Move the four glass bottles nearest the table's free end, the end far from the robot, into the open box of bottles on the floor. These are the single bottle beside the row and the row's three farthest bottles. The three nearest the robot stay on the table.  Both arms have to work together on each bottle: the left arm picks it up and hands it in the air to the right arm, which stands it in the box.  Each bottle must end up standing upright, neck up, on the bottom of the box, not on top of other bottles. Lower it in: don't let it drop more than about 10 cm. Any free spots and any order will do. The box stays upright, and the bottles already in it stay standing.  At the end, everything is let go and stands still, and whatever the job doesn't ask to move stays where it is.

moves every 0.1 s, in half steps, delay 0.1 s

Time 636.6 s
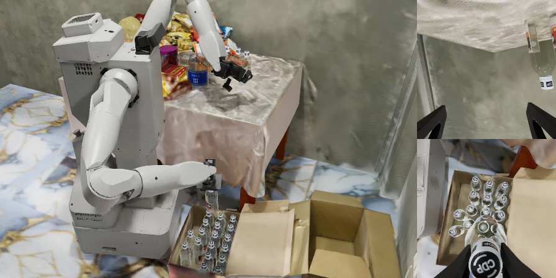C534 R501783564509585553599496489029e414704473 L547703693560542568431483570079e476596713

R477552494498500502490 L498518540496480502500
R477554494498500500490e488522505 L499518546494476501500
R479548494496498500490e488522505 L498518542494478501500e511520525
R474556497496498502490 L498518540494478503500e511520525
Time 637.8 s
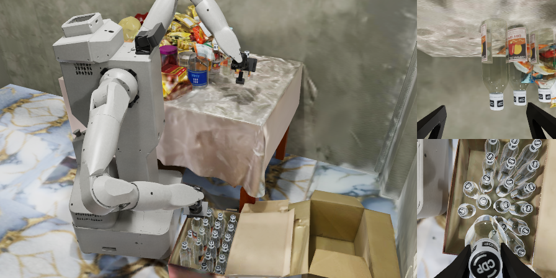C534 R486819555505591541599499489029e409713476 L548703720519548585403498523079e478601722

R490526503500500500490 L502512520498490500500
R497512506 L497514512498494504500
R497510506 L495516513498496504500e506496481
R497510506 L494518515499496506500e504494477
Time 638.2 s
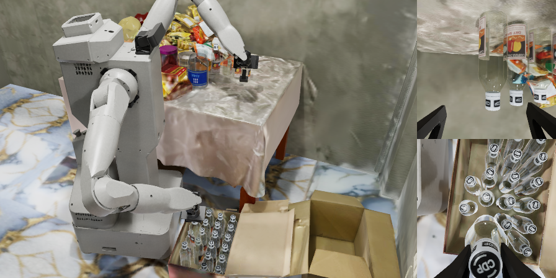C534 R484823554505591540599500489029e409715476 L550702722516549586402501518079e478601722

R496512504500498500490 L497512512500496504500
R493510507 L503508506500498502500
R497508506 L501510506498498504500
R497508506 L497512508498496504500
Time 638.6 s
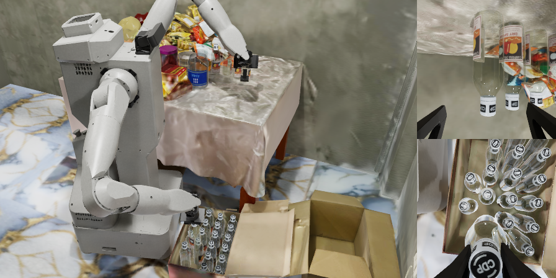C534 R483826554505592539599500489029e409716477 L550703725512549586401501513079e478600720

R496510504 L495514511e506496481
R499504506 L495514507e505492475
R501498510 L496510502
R503494512 L499510494
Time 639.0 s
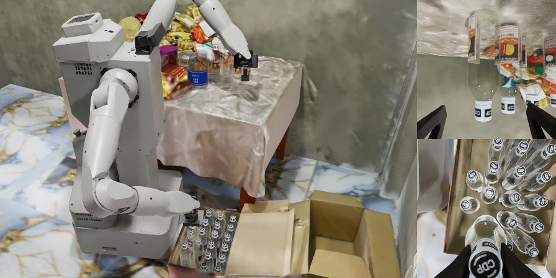C534 R482829553504592539599500489029e409717477 L549703727509550586400501509079e478600719

R505494512 L500512496
R503494510 L500512498
R503494510 L498510498
R505494508 L498508500
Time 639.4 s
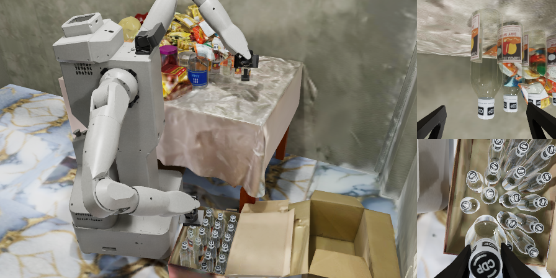C534 R482829553504592539599500489029e409717477 L550703727510550586401501511079e478600718

R505492508 L498508500
R503492510 L498508498
R503494508 L496508498
R503494510 L496508500
R503494510 L498506500
R503494508 L500506498
R503494508 L500506498
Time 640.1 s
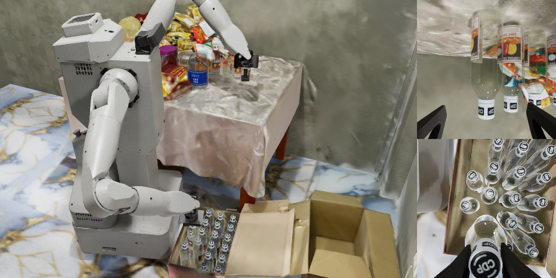C534 R482829553504592539599500489029e409717477 L550703726510550586401501511079e478600718

R505492510 L498504500
R503494510 L498504500
R503494508 L498504500
R503494508 L498504500
R503492510 L498504500
R503494508
R503494508
R503494510
R501514506500500500490 L501510506
R498534504 L501518512
R498558504 L502526522500498500500
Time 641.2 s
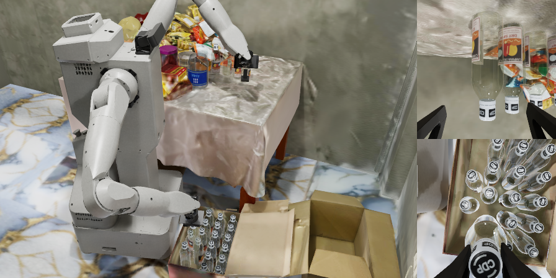C534 R482830553504592539599500489029e410718477 L550704726511550586401500512079e479600718

R497568508 L503528526
R497564510 L501528526
R499564514 L505528528e513514505
R501566514 L507530529e514514503
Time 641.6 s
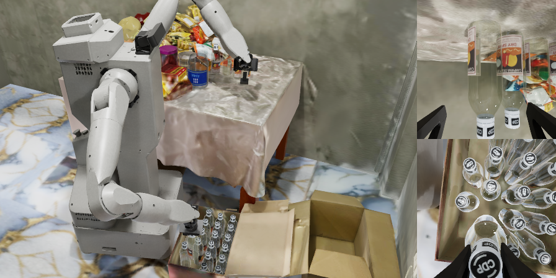C534 R481844552504592538599501489029e411725481 L550710730510550586401499512079e481603720

R507570511 L503532530
R503540512 L502520516
R501540514 L502516518
R504552518 L503516524
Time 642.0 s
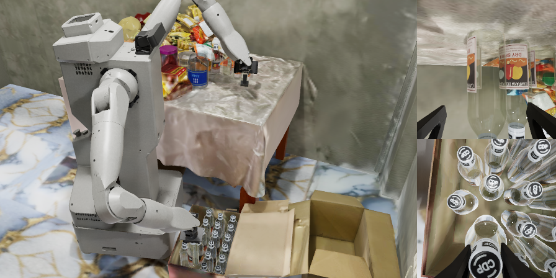C534 R481856553504592539599501489029e413733485 L551715734510550586401499512079e483605721

R507572505e504554536 L503520530
R501546510e499538526 L500514522e508506497
R496542521 L502512522e506502495
R494554523 L503510526
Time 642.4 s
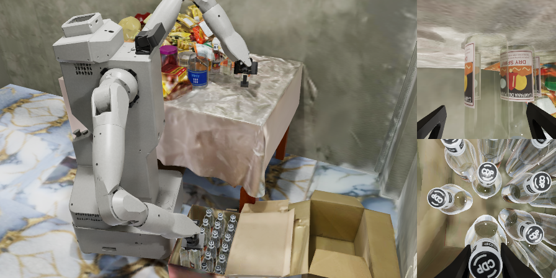C534 R482867552505592538599499489029e414740490 L550718740509550586401499511079e484607723

R505556508 L508508523
R507544509 L505512528
R504532518 L504516536
R503530512 L502516534e505508506
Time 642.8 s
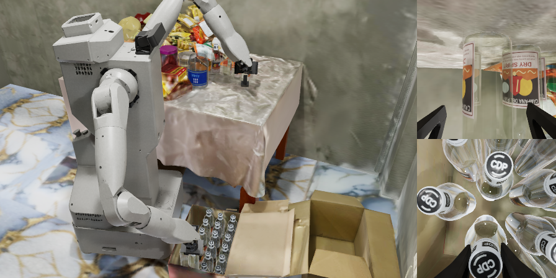C534 R481877552504592538599501489029e416746495 L552720744510550586401500512079e484608723

R503526510 L501512526e506504497
R501512512 L499504512
R503504512 L506498501
R504502516502498500514 L504498498500498500460
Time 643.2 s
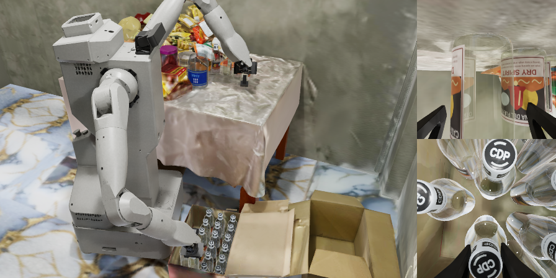C534 R481881552504592539599501489029e417748497 L551722749509550586401500511079e485609724

R504502516502498498513 L504500498500498500460
R504502516502500498512 L502500498500500500460
R501500508 L500500498500500500460
L500500498500500500460
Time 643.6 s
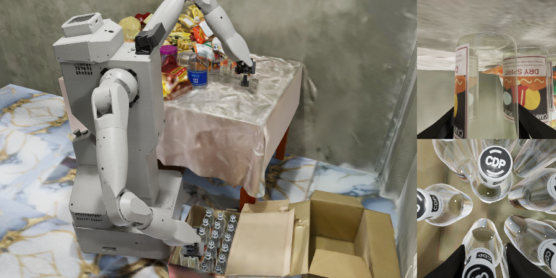C534 R482881553505592539599500489041e417749498 L552722749509550586401500510054e485609724

R496502502 L502498500500500500460
R496500502
R496478502 L502476496
R496458502 L503454494
R500422504502498500517 L505428467
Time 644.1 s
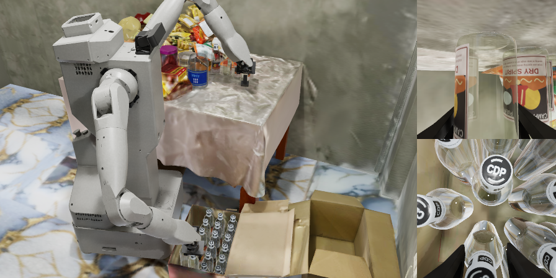C534 R482877557505591541599500490041e416746496 L551722748507551585401496511054e484607722

R505400491500500500517 L510402443503502494490
R517402488500500498509e475450458 L523416429505514493490
R523416493502500498500e481464472 L520442427506522497490
R516430500504500500500 L507468437508524501490e486468447
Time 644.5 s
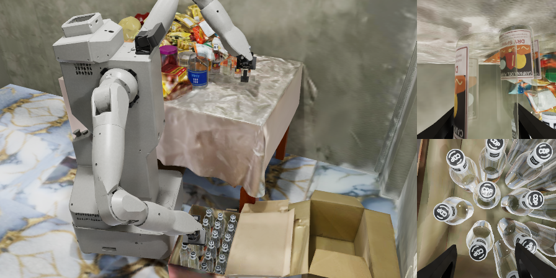C534 R489858554508591540599496489057e414738489 L552710735513551585402496517054e480600715

R489462507 L502478466506516499490e490476459
R499458508504500502500 L504478465506516499490
R513442505504500500500 L512476459508522497490
R517426508506500497500 L509480451508526499490
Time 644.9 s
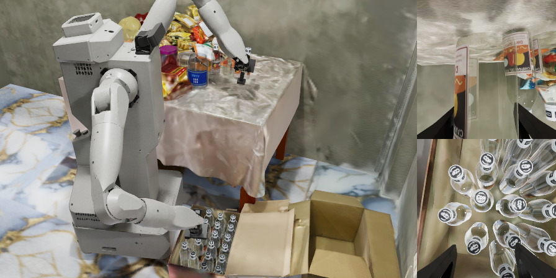C534 R486851557505590544599499489057e412734486 L550710729520550585404492527054e479597709

R520448496 L510482463506520497490
R518450496502500498500 L511480467506518497490
R512444503504500500500 L512478463506522499490
R515428510506498499500 L507480453508526501490e486480459
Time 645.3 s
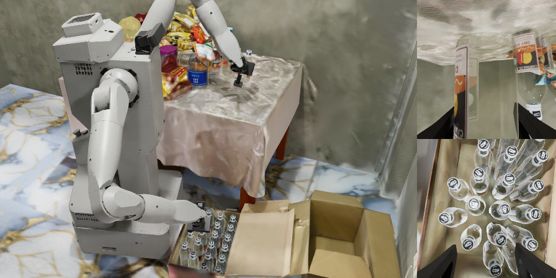C534 R490839558507588546599498489057e412729483 L550710721530548582409489540054e478595705

R518448500 L510480463506520497490e488482463
R520448498502500498500 L510478463506518495490
R517440504504500500500 L510480459506520497490
R515428508506500499500 L507482453508524499490
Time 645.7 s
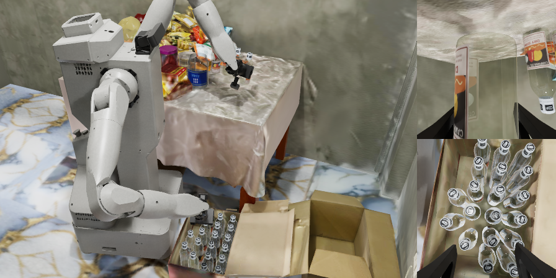C534 R493826560507587549599498490057e412724481 L550710712541547578417485553054e477593698

R518450500 L510480463506518497490
R516450498502500498500e493486493 L510480463506520497490
R512442503504500500500 L510480459506522499490
R511432509506500499500 L507482451506524499490
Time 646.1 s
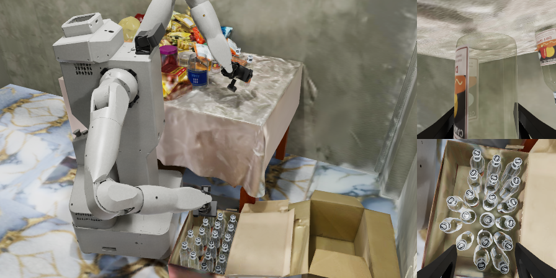C534 R499815560510585551599495489057e412721479 L550710705550547573425482563054e476591695

R500460504 L510480463504518498490
R510456501502498500500 L510480465506518497490
R517438506504498500500 L508480459506522497490e483486474
R523424506506500497500 L507482451506526497490
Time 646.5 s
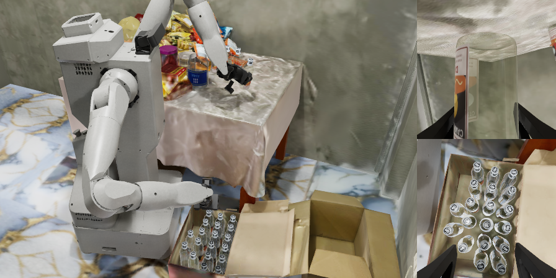C534 R499806562509584554599496489057e411717477 L550710697558547567435478572054e475590691

R518446502 L508480461506518497490
R512454501502500500500 L510478465506518497490
R511444505504500500500 L510480459506522497490
R515430508 L507480451506524497490
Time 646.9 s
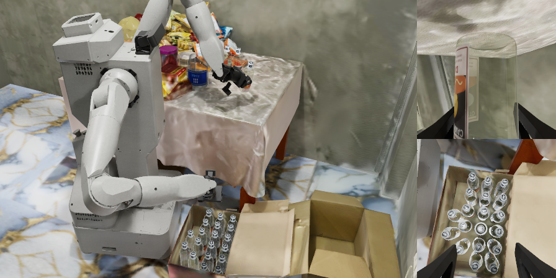C534 R503794563511582557599495489057e412714476 L549710689566547559446474580054e473589687

R518446502 L508480463504516496490e490494501
R516448502504500498500 L510480463504518498490e491494507
R513442507506498499500 L508482461504520500490
R515432506504498500500e502492498 L505484453504524500490
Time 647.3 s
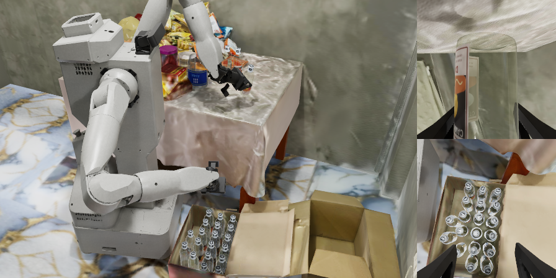C534 R507782564512580559599494488057e412711475 L549710681572547550459471587054e472588685

R518448502e500498500 L508480465504516496490
R511454507504500500500 L510478463504518496490
R499458510506498503500 L508480457506520497490e493496509
R511436511506498499500 L506480447506526497490e493496513
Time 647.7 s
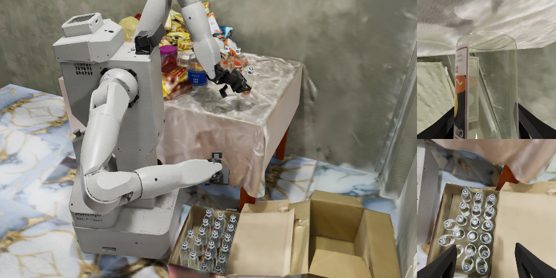C534 R510771565513578561599493488057e413709475 L549711673577549541472467590054e471587684

R516448502 L508482463502516496490
R518446502502500498500 L507484471502514498490
R513442507504500500500 L506482463504518500490
R517430510506500497500 L507482449504526500490
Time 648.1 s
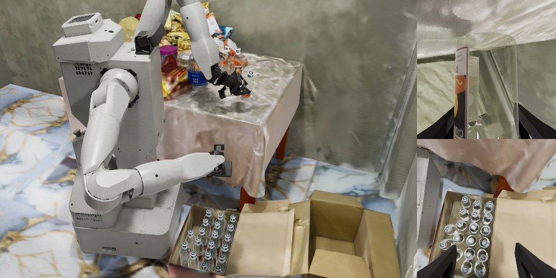C534 R513759566513576564599493488057e415707474 L548711665581551530488464593054e471587684

R517446506 L510478461502516496490e493496511
R515450504504500498500 L508478463504516496490e497498514
R513442507 L508482459504520498490
R517430508504498500500 L509484451502524498490
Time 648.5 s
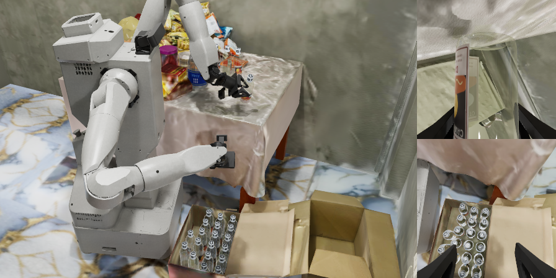C534 R516749567514574565599492488057e416706474 L548711657583552521500462592054e470587684

R519444508 L508482463502516496490
R515450510506500497500 L508480465502516496490
R513442511506500499500 L508480457504520498490e495498511
R517430510506498499500e525514507 L508478443504526498490e495498513
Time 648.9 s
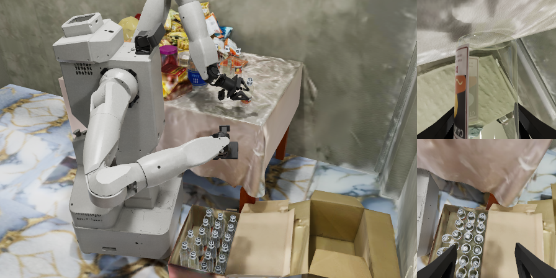C534 R519737568515573567599491487057e419705474 L547712650583554511514460591054e470586684

R519444506e521514508 L510478461500516496490
R517456510504500498500 L513480468500514496490
R511456511504500502500 L510480459502520498490
R519430512506498499500 L510480445504524498490
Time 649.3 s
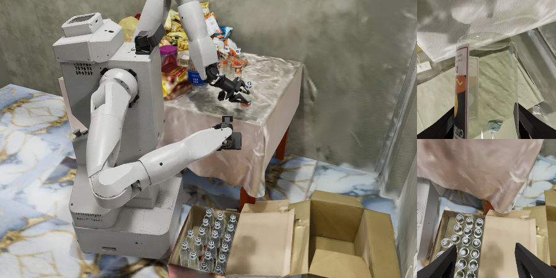C534 R522726569516571569599490487057e423706475 L546712642582557500528459587054e470586684

R517444506 L512476461502516496490
R519446506506500495500 L512476461502516496490e499500512
R517440508506500499500 L511476455502520496490e502502516
R519430512506500499500 L512476444500524498490
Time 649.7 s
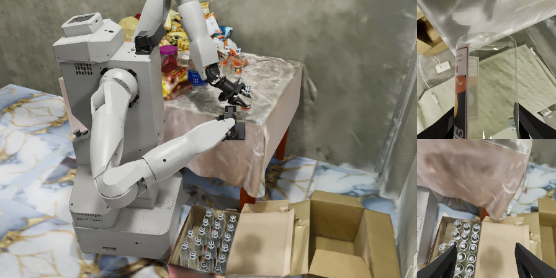C534 R526715570517568571599489487057e428707476 L546712633580560491541457581054e470586684

R517444510 L512480465500516496490
R515446512504498498500 L510480465502514496490
R518442516506498499500 L509480453502520498490
R524430522508500497500 L510480439502526498490e505504506
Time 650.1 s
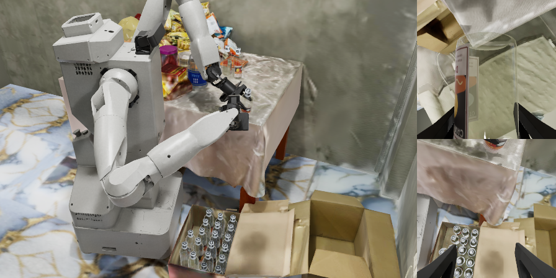C534 R530702572517566573598489486057e435707478 L545713625575563480555458572054e471587684

R514448517 L512478459499516494490e507504509
R515456527504498498500 L510484463500516496490
R516460537504498500500 L510482463500518498490
R521458542506498497500 L513478456500518498490
